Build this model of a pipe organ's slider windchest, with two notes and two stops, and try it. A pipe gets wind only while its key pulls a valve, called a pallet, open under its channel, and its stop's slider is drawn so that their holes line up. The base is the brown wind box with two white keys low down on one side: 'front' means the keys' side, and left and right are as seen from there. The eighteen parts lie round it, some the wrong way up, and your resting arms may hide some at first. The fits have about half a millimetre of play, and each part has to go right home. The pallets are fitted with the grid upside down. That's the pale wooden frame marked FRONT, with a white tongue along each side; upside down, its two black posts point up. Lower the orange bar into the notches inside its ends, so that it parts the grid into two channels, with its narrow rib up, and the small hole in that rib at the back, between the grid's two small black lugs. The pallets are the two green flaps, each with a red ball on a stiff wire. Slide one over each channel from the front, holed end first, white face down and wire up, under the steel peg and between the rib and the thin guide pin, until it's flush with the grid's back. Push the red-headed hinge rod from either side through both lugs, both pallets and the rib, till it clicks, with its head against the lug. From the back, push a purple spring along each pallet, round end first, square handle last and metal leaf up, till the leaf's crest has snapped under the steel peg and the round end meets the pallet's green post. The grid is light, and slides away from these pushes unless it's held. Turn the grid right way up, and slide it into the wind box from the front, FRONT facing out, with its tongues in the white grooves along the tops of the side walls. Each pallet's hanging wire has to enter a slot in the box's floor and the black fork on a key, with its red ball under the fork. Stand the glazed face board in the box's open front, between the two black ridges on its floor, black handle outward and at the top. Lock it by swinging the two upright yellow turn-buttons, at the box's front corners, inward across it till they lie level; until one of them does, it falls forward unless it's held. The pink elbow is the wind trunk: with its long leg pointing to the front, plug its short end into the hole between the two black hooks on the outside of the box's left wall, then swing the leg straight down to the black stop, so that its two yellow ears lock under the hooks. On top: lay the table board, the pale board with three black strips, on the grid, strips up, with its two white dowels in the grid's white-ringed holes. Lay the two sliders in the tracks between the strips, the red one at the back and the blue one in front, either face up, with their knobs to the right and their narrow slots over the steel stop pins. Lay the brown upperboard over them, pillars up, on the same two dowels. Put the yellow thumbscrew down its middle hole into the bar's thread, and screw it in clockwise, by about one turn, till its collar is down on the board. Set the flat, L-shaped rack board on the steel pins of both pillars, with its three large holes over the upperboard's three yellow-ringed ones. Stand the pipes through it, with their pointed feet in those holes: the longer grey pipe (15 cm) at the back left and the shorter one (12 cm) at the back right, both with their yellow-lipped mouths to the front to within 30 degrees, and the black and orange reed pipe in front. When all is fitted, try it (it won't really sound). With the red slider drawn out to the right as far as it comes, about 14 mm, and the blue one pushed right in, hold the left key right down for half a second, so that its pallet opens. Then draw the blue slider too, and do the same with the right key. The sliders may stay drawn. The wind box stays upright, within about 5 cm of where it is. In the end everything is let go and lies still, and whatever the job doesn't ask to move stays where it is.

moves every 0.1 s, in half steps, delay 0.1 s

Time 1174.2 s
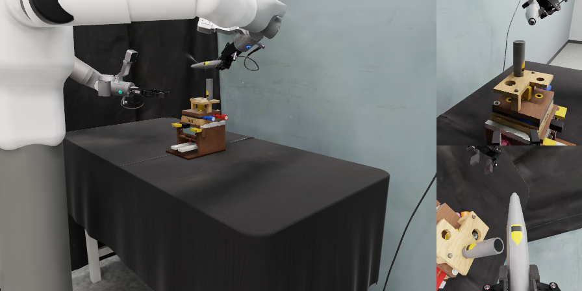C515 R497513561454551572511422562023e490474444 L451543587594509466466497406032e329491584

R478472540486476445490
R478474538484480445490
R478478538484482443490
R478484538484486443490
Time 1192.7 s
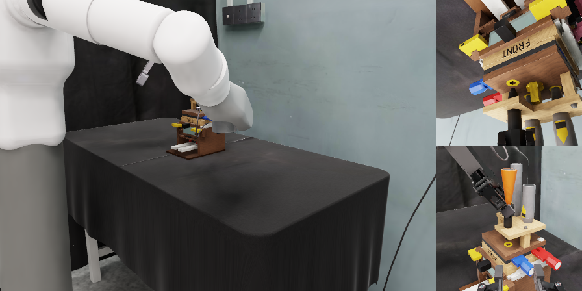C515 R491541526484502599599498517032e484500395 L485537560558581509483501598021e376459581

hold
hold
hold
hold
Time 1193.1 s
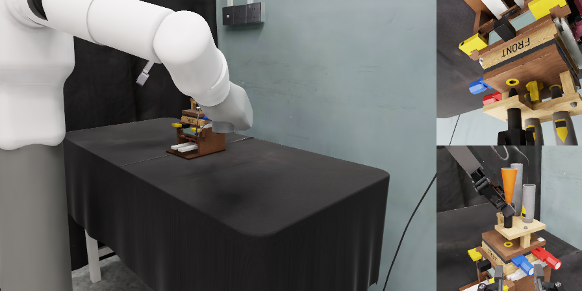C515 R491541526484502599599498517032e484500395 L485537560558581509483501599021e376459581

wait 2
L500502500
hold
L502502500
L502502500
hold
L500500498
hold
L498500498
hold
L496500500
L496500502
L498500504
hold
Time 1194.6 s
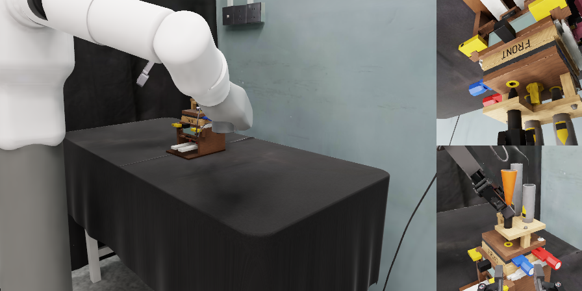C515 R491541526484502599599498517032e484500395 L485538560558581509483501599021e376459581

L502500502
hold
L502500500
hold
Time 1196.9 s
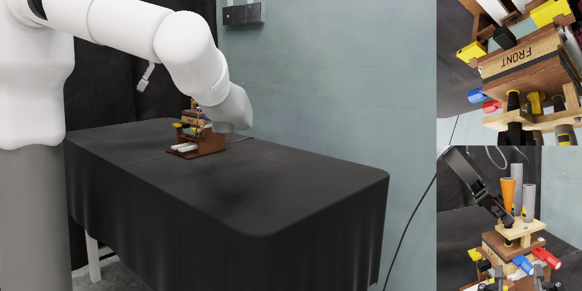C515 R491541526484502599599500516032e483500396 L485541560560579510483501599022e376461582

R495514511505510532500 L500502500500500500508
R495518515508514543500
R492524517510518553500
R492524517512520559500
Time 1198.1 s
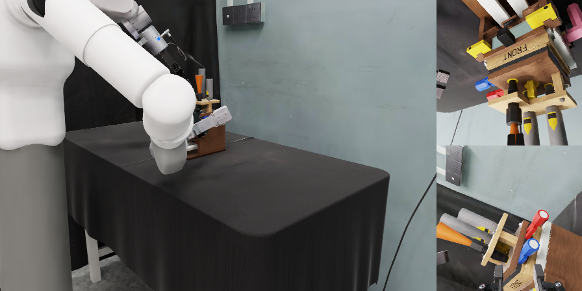C515 R487555534534490593539592495032e474524404 L474532559559580509482502598000e366456583

R496514521511518551500e453552509 L457488488476474523500
R502514520508516541500 L476508484467464530500
R508506521507510527500 L486560481471468527500e542526498
R510500519504506518500 L486606481476474523500e543554504
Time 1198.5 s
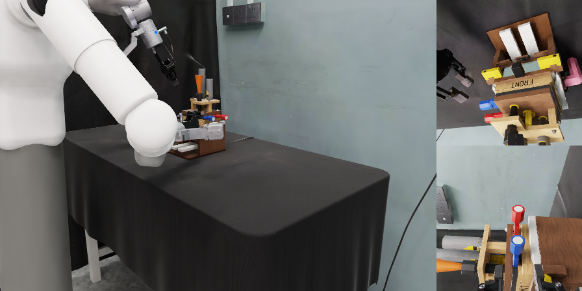C515 R486558539547499588504600499032e466533407 L466534556541591503458516589000e367457583

R509500511501504508500e472522503 L478636478478480522500
R504498504e469522495 L483636488484484518500
R506504495 L487624495487486513500
R504502498 L492616501489490513500
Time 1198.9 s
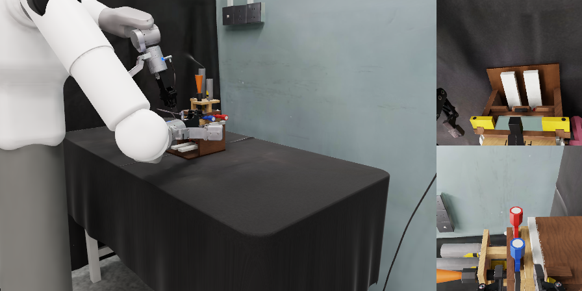C515 R487558541548500587501600500032e463536407 L463558553531595495446521581000e373466583

L499590506493492509500
L501570508495494507500e517548494
Re483512496 L505550508496496504500e512540495
Re479512496 L507540505496496504500
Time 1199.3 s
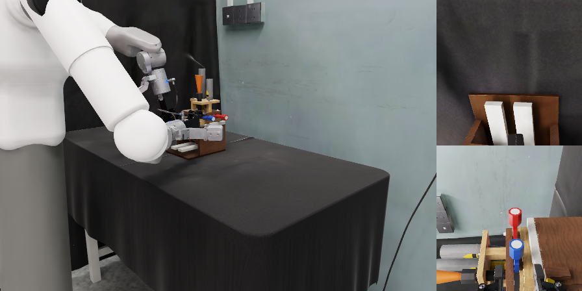C515 R487558541549500587501600500032e462536407 L462574554526596492441522577000e378475582

R502504498 L506520501
L502506500
hold
hold
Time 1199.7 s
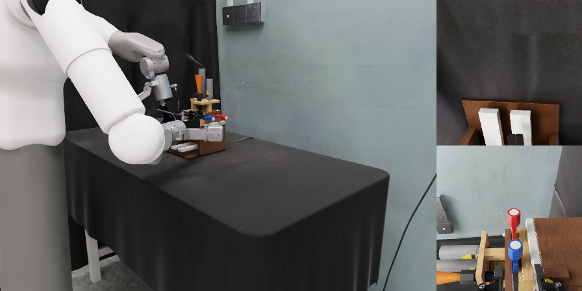C515 R487558540549500587500600500032e460537407 L463578555524597492439522576000e379478582

hold
hold
hold
hold
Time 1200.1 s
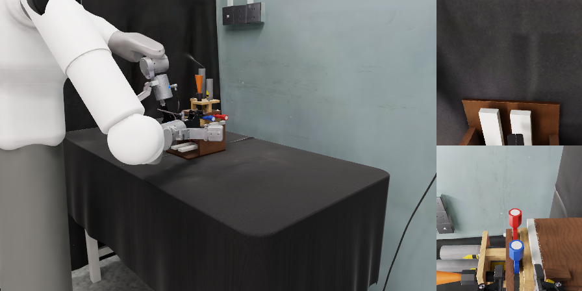C515 R487558540549500587501600500032e460538407 L463578555524597492439522576000e379479582

hold
L500514500
L500528500
L498524502
L498520502
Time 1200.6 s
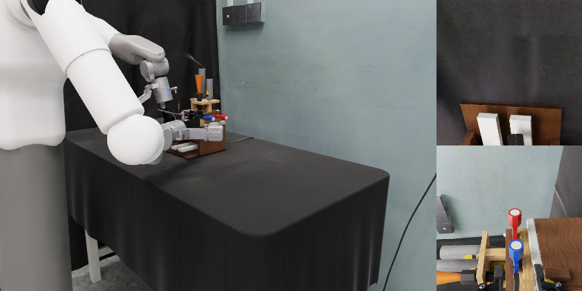C515 R487558540549500587501600500032e460538407 L463581554524597491439522576000e380480581

L500520502
L498518500
L498514500
L500514502
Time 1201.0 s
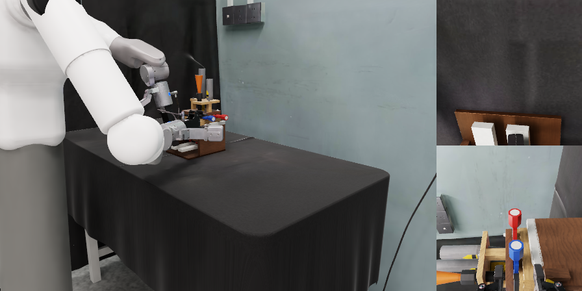C515 R487558540549500587501600500032e460538407 L463584554524597491439522576000e381482581

L500516502
L500514502
L498514502
L498514502
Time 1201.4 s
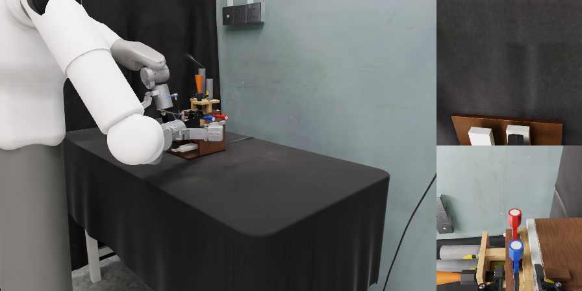C515 R487558540549500587501600500032e460538407 L463587554524597491439522576000e381483581

L498510502
L498506500
L498504500
L498504500
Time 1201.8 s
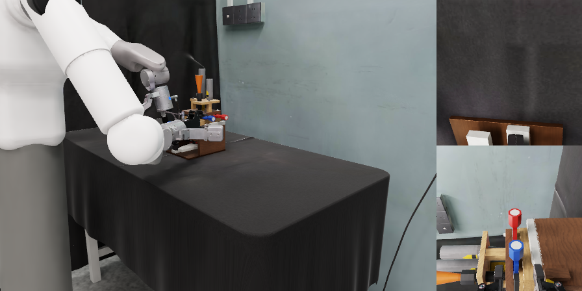C515 R487558540549500587501600500032e460538408 L463588554525597491439522576000e381483580

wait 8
L498504502
L498504502
L498504500
L498504502
L498504502
L498504502
L498504502
L498504500
L498504502
L498504502
L498504502
L498504502
L498504502
L498504502
L498504502
L498504502
L498504502
L498504502
R507498513 L500490500
R517498526 L500474500
R522494534 L506452495
R521496532 L510442495504500498500
R514496521 L510456497
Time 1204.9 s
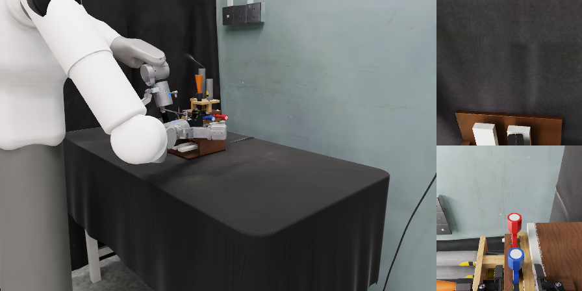C515 R490558545549500587501600499032e460539411 L463583554524597492439521576000e381481581

R512496515e489510511 L515474488506500497500
R509498511e489510509 L518484484508498499500
R507500507 L522484476508500497500
R505502506 L520486482508500497500
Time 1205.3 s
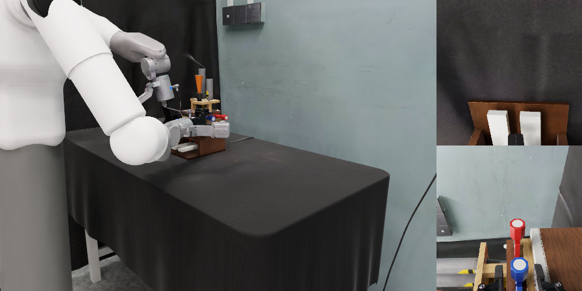C515 R492558548549500587500600500032e459540414 L466578551525597498438517577000e383478580

R505498508 L515488486506500499500
R505496508 L513490489
R505496510 L513494491504500498500
R507498511 L513500493506500497500
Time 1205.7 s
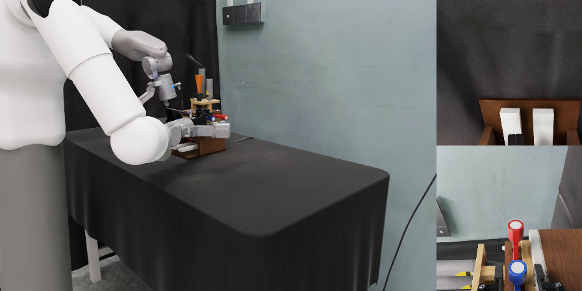C515 R493558549549500587501600499032e459540415 L468577549525597501438515577000e386478578

R509498511 L511504489506500499500
R507496507 L507504493
R504496504500502500468 L504500498
R502498502500502500468
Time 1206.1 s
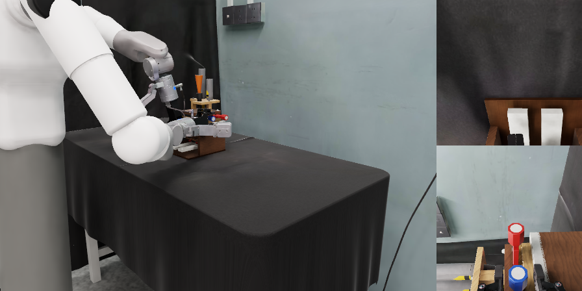C515 R494558551549500587501600499026e459540416 L470578547525597504438513578000e389478576

R500498502500500500480
R500500502500500500483
R500498502500500500483
R500498500500500500483
R500498500
hold
R500500500
R500500500
R506500499
R510500497
R511500491
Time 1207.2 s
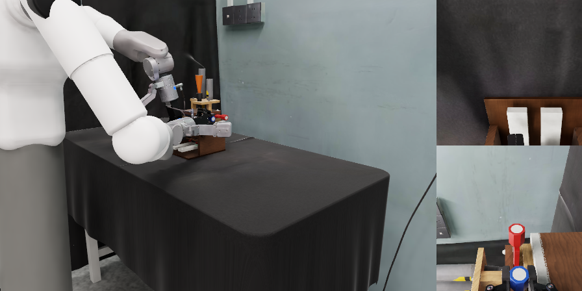C515 R494558551549500587500600499018e459540416 L470577547525597504438513578000e389478576

R513500487
R513500487
R511500489
R509500491
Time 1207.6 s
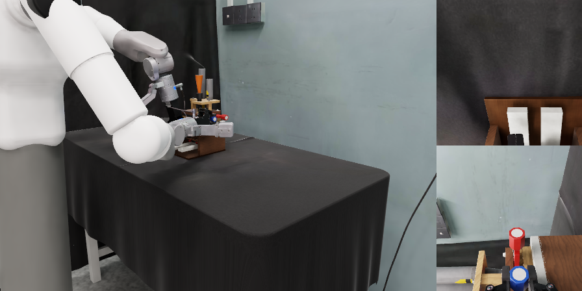C515 R495558550549500587500600499018e460540415 L470577547525597504438513578000e389478576

R509500491
R507500491
R505500493e491504495
R504500496e492506497
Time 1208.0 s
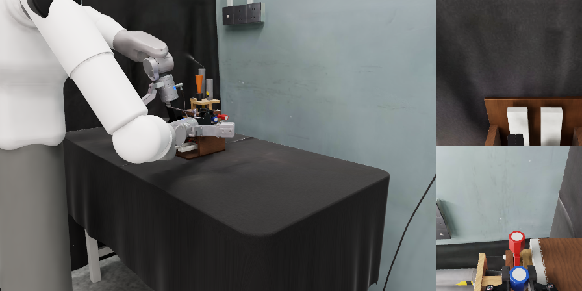C515 R496558549549500587501600499018e460539414 L470577547525597504438513578000e389478576

hold
hold
hold
R500500500500500500514 L500514500
R498500502500500500512 L502530500
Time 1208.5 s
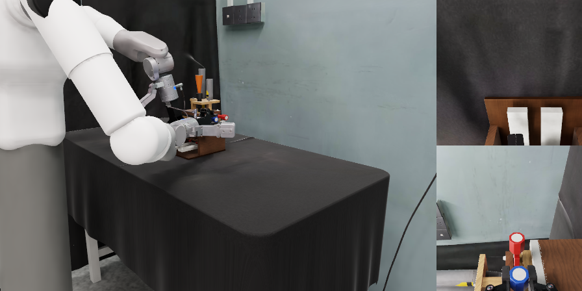C515 R496558549549500587501600499019e459540414 L470578548525597504438513578000e389479576

R498500502500500500510 L500538498
L498536496502502500500
L498528498
L498522498
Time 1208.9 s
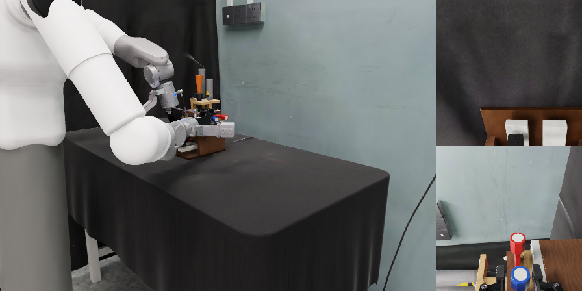C515 R496558549549500587501600500029e459540414 L470584547526597504439513578000e390482575

R493502489 L500516498
R486500479 L500516498
R485502471 L498514498
R485500473 L498512498
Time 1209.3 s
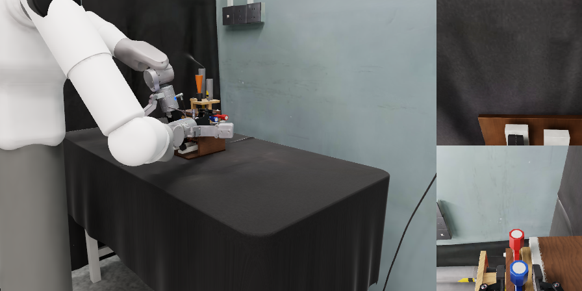C515 R494558546549500587500600499029e459540411 L470586548526596504439513578000e390483575

R487500475 L498510498
R488500481 L498510498
R493500487 L498508498
R493500489 L498508498
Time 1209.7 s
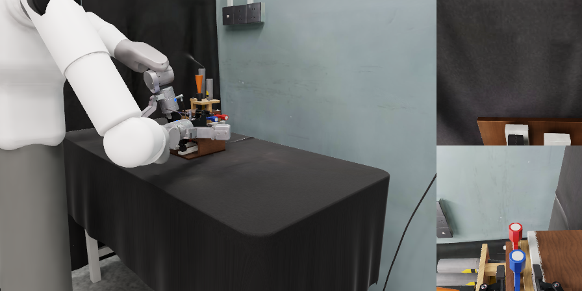C515 R492558542549501587500600499029e458539407 L470587548526596504439513578000e390484575

R493498487 L498506498
R491500487 L498506498
R491500487 L498504498
R493500491 L498504498
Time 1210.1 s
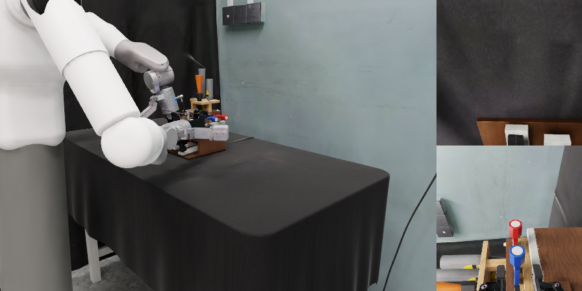C515 R491558539549500587500600499029e458539406 L470587548526596504439513578000e391484575

R498500496 L498504498
L498504498
hold
hold
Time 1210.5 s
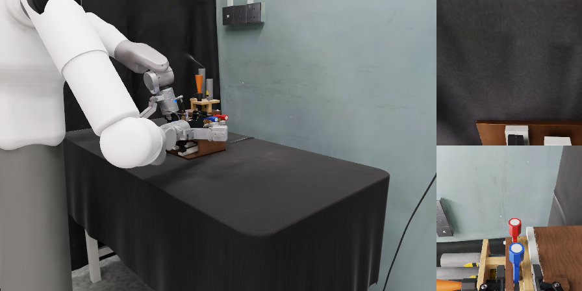C515 R491558539549500587500600499029e457538404 L470588547526597504439513578000e391483575

hold
hold
hold
hold
hold
hold
hold
L500504500
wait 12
R490500483 L500488500
R481500468 L502472500
R471504451 L502446500
R466502441 L502430502
R473504455 L504444504
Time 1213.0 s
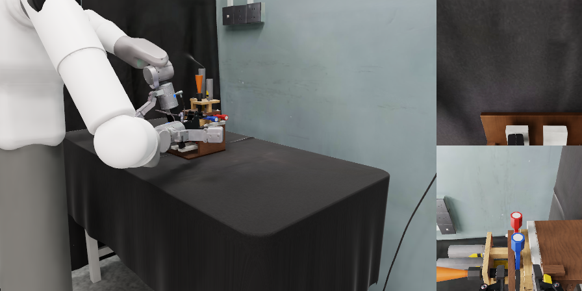C515 R486557530549500587501600500029e456536398 L469580547525597504439512578000e389480576

R481504470 L498450502
R488500479 L490454501
R490502481 L494454501
R490502485 L496462502
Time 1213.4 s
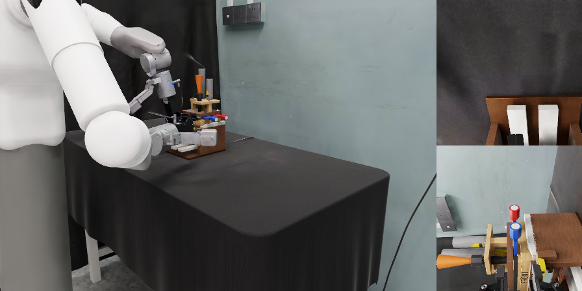C515 R483558526549500587500600500029e455534393 L467573546525597504439512578000e387476577

R493502489 L496468502
R495500494 L498474502
R500500496 L500476502
L500478502
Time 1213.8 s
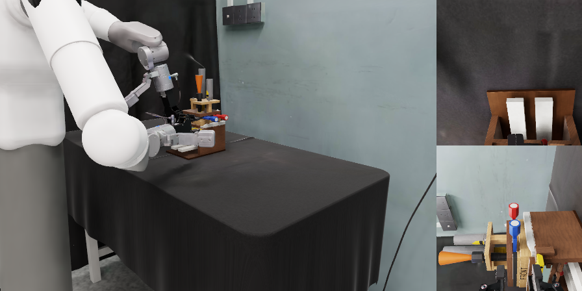C515 R482558524549500587500600499029e455533392 L466568546525597504439512578000e385473579

L500478502
L500478502
L500478502
L502484502
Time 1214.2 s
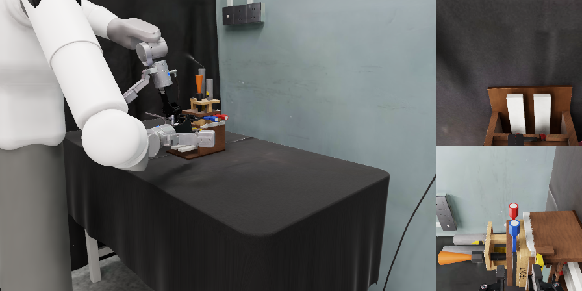C515 R482558524549500587500600499029e455533391 L465566546525597504439512578000e384472579

L504490502
L504494502
L502494502
L502494502
L502494502
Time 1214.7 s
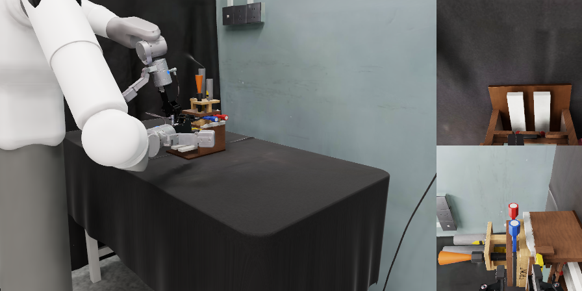C515 R482558524549500587500600499029e455533391 L465565546525597504439513578000e384471579

L502496502
hold
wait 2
L500500500500500500540
L500500500500500500540
